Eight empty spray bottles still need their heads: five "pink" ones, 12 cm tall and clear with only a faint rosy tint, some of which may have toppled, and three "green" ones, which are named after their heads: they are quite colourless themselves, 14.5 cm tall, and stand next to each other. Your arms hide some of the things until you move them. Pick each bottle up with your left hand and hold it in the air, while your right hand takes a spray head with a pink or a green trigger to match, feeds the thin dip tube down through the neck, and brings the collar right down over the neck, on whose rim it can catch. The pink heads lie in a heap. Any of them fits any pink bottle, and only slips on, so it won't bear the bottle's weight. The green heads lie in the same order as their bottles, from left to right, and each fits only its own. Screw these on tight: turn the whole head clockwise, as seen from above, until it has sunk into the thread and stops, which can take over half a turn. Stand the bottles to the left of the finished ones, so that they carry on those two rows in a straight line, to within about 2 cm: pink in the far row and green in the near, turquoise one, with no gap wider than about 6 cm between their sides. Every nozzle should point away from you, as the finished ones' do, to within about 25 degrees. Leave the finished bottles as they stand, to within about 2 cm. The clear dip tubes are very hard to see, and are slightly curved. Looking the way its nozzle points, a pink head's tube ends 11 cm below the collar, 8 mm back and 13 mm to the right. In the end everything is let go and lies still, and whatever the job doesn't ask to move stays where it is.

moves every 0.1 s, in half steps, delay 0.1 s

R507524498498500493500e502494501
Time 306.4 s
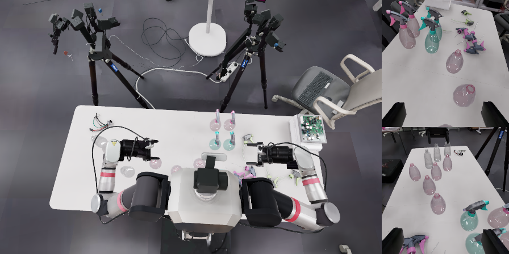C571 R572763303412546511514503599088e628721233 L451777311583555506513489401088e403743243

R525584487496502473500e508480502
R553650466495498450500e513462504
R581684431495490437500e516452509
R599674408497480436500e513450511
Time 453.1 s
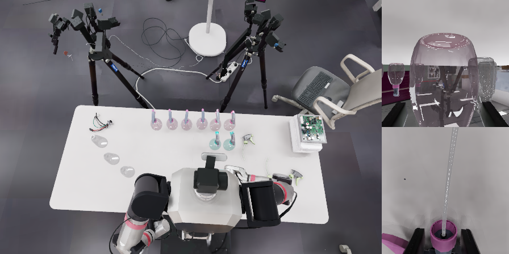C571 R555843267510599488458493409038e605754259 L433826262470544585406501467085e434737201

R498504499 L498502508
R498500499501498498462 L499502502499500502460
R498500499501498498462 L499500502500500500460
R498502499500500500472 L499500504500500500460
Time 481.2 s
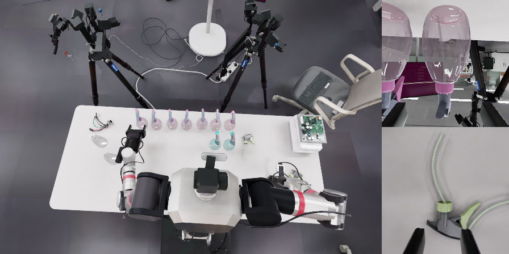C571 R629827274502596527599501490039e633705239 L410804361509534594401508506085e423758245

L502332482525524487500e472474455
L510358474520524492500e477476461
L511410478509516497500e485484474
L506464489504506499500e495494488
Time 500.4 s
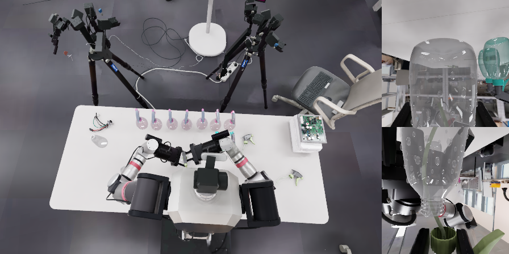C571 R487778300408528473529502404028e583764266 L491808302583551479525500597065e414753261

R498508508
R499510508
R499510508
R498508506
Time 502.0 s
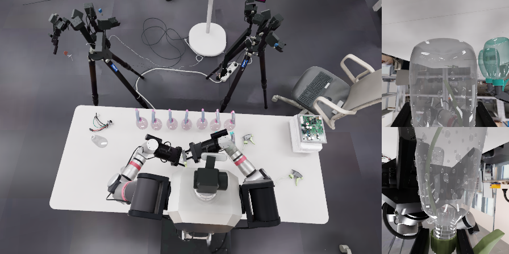C571 R486784303408528473529502404028e582763268 L491808302583552479525500597065e414753261

R500506500
R501508498
R501508498
R500508500
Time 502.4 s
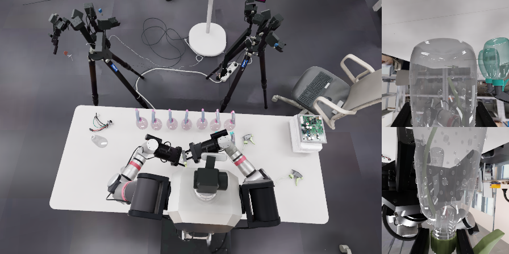C571 R486785303408528473529502404028e582763268 L491808302583552479525500597065e414753261

R500506500e506496506
Re508496507
hold
hold
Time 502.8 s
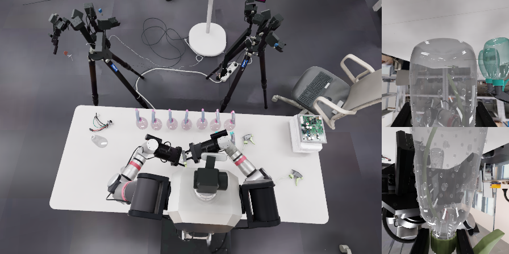C571 R486786303408528473529502404028e582763269 L491808302583552479525500597065e414753261

hold
R500502500500500500514
R500500500500500500512
R500500500500500500510
hold
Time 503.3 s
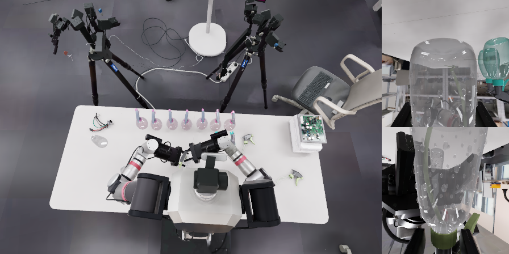C571 R486786303408528473529502404038e582763269 L491808302583552479525500597065e414753261

hold
hold
R510498503
R519494506
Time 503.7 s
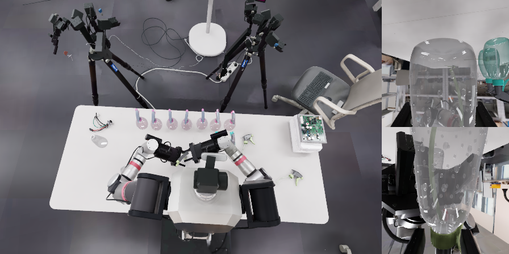C571 R487786303408528473529502404038e583763269 L491808302583552479525500597065e414753261

R523492507
R521492507
R514494502
R514492502
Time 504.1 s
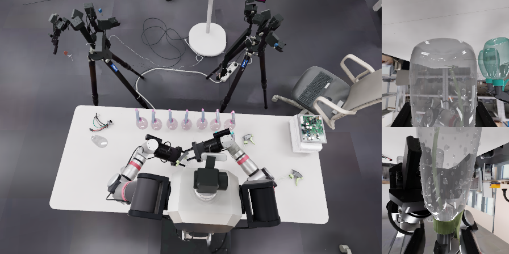C571 R491784304408528473529503404038e585762269 L491808302583552479525500597065e414753261

R516488503
R517484505
R515480505
R515478505
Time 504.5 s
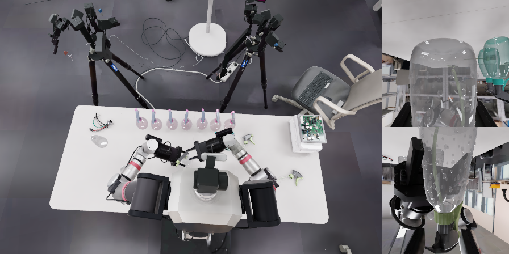C571 R494782305408529473529502404038e588761269 L491808302583551479525500597065e414753261

R513474504
R513472504
R517482505
R510490503
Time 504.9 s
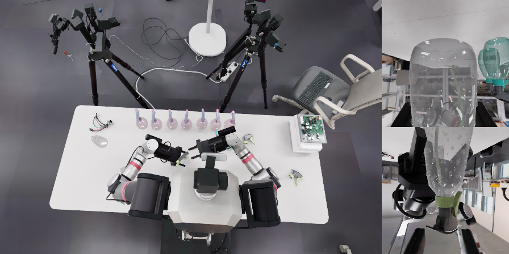C571 R497777306408528473529502404038e590760269 L491808302583552479525500597065e414753261

R504496501
hold
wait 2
R499494504501496496500e498496514
R493478510504486487500e492484546
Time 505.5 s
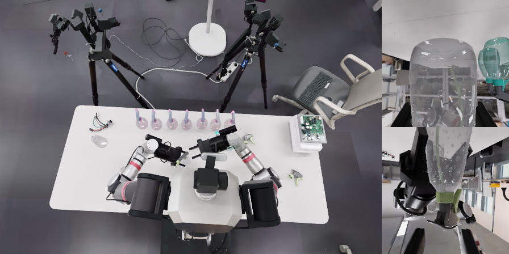C571 R497776306408528472530502405038e590758273 L491808302583552479525500597065e414753261

R488460519510478476500e485468581
R488448525517476468500e480452601
R493448527520478464500e477442600
R498454527519484466500e478444583
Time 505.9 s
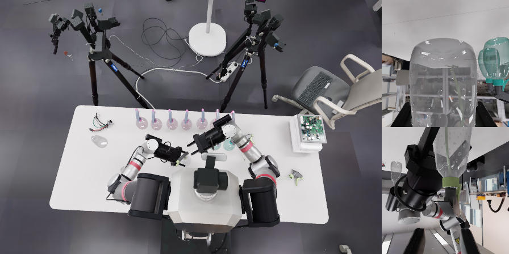C571 R495767311422550462545502411038e587752287 L491808302583552479525500597065e414753261

R498470520514492477500e483460553
R499488508505496491500e493482521
hold
hold
